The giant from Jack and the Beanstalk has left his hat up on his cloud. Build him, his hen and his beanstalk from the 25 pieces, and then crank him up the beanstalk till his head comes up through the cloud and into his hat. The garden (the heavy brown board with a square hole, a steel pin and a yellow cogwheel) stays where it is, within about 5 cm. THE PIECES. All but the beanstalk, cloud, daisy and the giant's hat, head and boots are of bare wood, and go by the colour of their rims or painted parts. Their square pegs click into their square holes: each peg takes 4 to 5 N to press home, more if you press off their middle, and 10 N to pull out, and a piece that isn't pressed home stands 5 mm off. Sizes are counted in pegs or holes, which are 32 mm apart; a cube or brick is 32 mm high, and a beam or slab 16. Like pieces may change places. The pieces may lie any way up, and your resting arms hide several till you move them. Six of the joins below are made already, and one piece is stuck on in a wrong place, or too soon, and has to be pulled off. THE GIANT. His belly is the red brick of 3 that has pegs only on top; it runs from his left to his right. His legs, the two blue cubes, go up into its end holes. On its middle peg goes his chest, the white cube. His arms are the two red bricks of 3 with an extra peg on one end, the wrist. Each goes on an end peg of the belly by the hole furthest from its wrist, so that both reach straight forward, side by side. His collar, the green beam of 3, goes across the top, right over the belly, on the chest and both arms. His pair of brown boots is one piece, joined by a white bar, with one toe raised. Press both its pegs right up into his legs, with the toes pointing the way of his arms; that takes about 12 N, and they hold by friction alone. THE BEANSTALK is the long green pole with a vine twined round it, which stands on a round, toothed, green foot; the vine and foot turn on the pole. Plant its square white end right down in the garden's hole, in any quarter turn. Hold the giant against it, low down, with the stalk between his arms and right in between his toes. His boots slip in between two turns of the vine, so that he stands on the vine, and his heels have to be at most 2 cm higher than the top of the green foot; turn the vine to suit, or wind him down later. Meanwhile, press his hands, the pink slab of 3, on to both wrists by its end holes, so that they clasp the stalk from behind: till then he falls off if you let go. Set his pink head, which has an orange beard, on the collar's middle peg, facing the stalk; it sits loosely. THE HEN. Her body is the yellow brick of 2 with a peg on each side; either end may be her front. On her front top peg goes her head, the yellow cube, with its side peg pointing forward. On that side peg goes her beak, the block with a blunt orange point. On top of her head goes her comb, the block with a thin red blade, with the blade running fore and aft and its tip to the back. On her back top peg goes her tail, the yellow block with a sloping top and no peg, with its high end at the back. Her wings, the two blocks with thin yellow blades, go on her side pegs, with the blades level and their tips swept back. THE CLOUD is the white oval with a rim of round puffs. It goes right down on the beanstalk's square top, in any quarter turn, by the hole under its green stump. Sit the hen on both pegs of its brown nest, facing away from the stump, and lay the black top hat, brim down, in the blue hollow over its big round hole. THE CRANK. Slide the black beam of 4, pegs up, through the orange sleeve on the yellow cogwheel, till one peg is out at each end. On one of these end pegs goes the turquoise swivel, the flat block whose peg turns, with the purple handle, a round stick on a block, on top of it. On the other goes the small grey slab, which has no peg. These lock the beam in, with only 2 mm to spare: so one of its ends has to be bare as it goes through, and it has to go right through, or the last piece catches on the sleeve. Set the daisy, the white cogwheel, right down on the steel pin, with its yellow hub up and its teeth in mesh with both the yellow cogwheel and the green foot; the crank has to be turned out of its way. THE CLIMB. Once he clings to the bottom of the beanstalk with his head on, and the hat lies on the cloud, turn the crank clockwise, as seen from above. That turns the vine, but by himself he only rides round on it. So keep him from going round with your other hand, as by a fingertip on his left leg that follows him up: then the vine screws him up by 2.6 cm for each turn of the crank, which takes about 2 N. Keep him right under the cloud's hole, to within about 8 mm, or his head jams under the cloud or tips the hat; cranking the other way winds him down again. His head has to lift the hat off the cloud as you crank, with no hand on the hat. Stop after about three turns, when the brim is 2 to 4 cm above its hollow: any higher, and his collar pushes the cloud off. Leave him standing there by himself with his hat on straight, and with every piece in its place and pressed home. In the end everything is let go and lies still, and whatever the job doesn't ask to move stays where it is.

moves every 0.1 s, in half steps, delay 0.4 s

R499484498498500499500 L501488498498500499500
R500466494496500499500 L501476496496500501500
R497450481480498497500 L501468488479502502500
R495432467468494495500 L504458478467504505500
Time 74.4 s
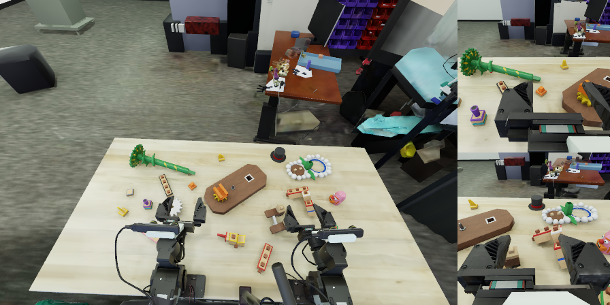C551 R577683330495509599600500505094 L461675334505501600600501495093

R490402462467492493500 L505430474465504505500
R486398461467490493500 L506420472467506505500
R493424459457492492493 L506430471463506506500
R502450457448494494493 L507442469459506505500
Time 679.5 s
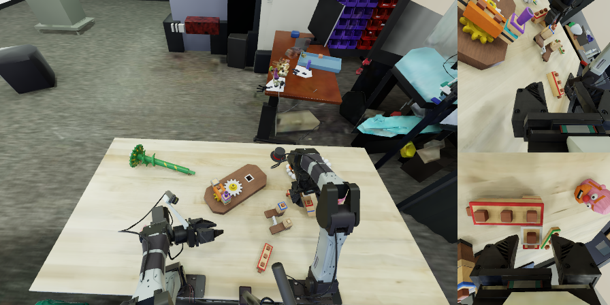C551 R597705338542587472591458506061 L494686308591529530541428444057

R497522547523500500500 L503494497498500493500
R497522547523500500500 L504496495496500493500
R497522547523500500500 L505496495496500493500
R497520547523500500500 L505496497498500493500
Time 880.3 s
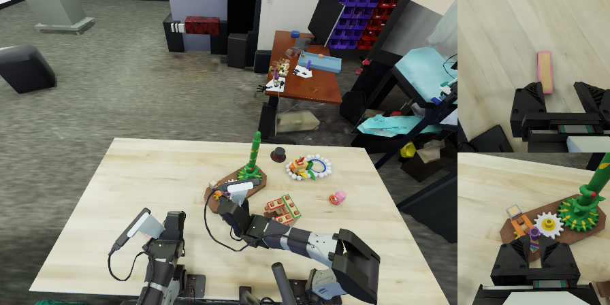C551 R502686344482549585598499522016 L429705310442570541553494585060

L498506485494500500500
L499504489
L501504490
L501506490494500500500
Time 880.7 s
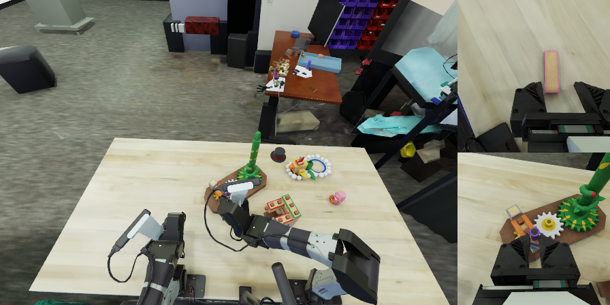C551 R502686344482549585598499522016 L428706307439570537551498586060

L501506490494500500500
L499504489
L499504489494500500500
L499504489494500500500
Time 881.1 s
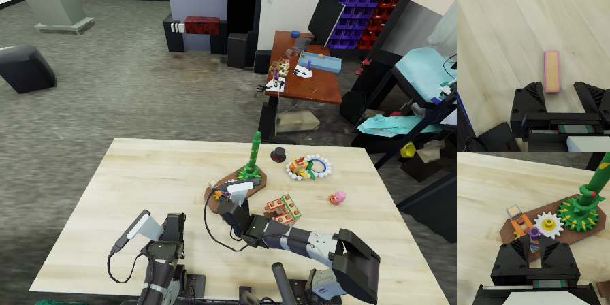C551 R502686344482549585598499522016 L428706307439570537551498586060

L498504491
L500504492
L496512493493500502500
L490518493493500502500
L484522514500504500500
L482516534506506500500
L489510553511512497500
L502504551511516497500
L500508535507512496500
L498512520501508496500
L493518510497504497500
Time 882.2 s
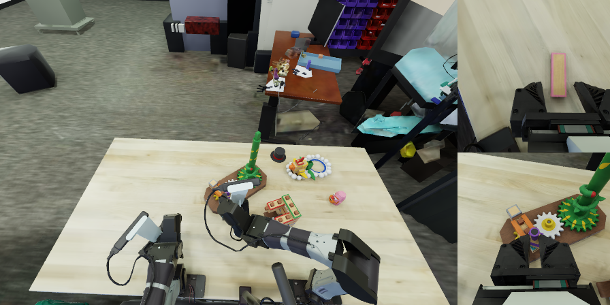C551 R502686344482549585598499522016 L424709306437569535548500588060

L496520507497506497500
L500516508497506497500
L500512506499506496500
L500510506497504495500
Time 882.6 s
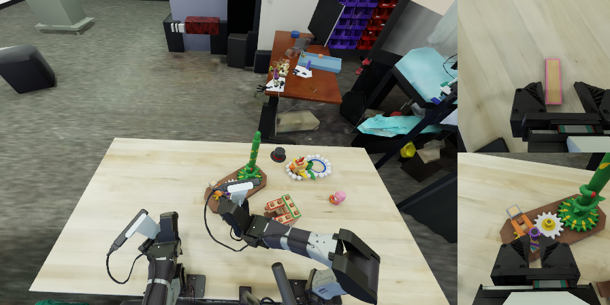C551 R502686344482549585598499522016 L422710310438568538550498587060

L498514501497502497500
L502516501495504496500
L503512503497504495500
L505506505
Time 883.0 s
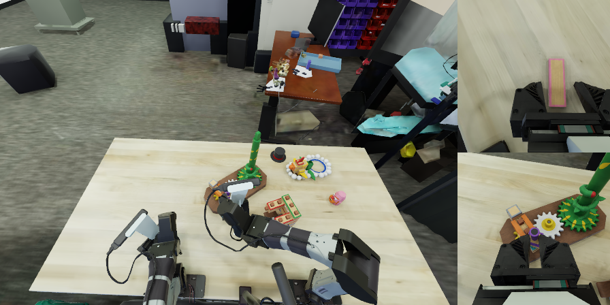C551 R502686344482549585598499522016 L421712309437569536550500587060

L506504508501504496500
L506504508501506496500
L506504508501506496500
L506504508501506496500
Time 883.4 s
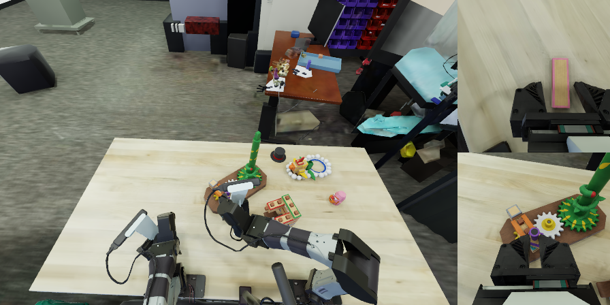C551 R502686344482549585598499522016 L420714308437570534549502587060

L507504506499504496500
L507504506499504496500
L507504506501504496500
L506502508501504496500
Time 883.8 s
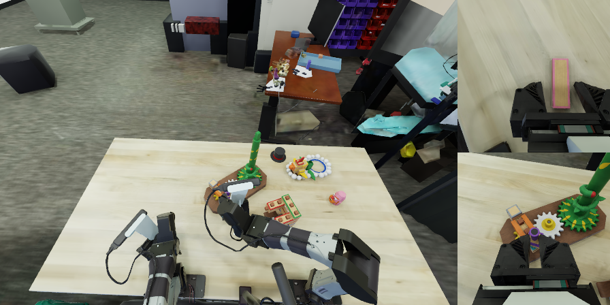C551 R502686344482549585598499522016 L420714308437570534549502587060

L506504508501504496500
L507504506501504496500
L506502508501504496500
L507504506501504496500
L507504506501504496500
L507504506501504496500
L507504506501504496500
L507504506499504496500
L507504506501504496500
L507502506501504496500
L507502506
L507502506
L507504506
L507504506
L507502506
L506502508
L506502508
L506502508
L506502508
L506502508
L504500507
L503500505
L503498505
L501498502
hold
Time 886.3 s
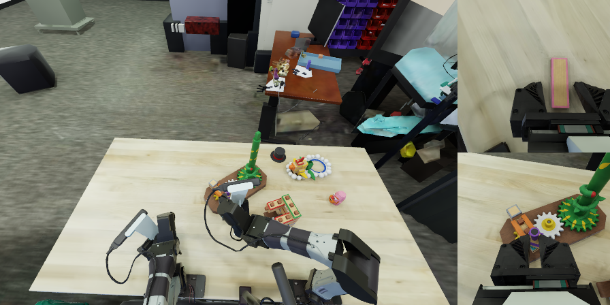C551 R502686344482549585598499522016 L421714309438570535550501587060

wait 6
L499496502
L499496504
L499496504
L501496504
L501494504
L499494504
L499494504
L499494504
L499494504
L499494504
L499494504
L499494504
L499494504
L499494504
L499494504
L499494504
L499494504
L499494504
L499494504
L499494504
L499494504
L499494504
hold
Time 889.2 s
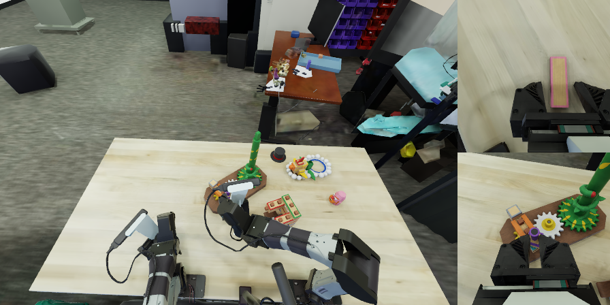C551 R502686344482549585598499522016 L421715309439571535551501586060

hold
hold
hold
hold
hold
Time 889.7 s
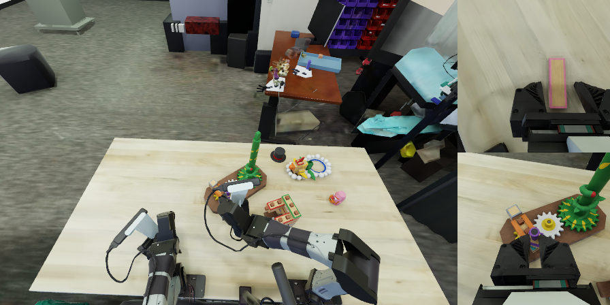C551 R502686344482549585598499522016 L421714310439571535551501586060

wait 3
L499500498502500501460
L499500498502500501460
L499502498500500500460
L501506496498500499470
L501506498498500499470
L501504498500500500470
hold
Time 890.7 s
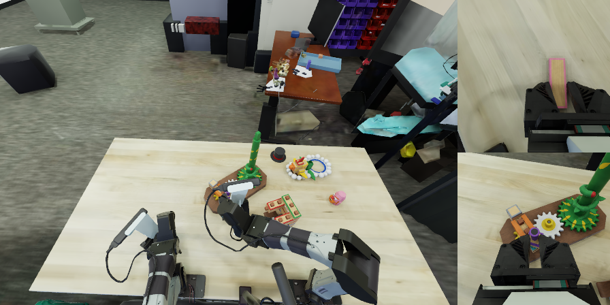C551 R502686344482549585598499522016 L421714310439571535551501586030

hold
L499504498
L499504498
L499504496
L501504498
L501506498
L501506496
L499504498
L499504498
L499506496
L501504498
L501504498
L499506496
L499504496
L499506496
L501506496
L501506498
L499506496
L499506496
L499504496
L501506496
L501506498
L499504496
L499506496
R493500496 L499504496
R486500490 L501506496
R475502485501502498500 L501506498
R468502481501504498500 L499506496
R456502486 L499504496
R452502495499504498500 L499504498
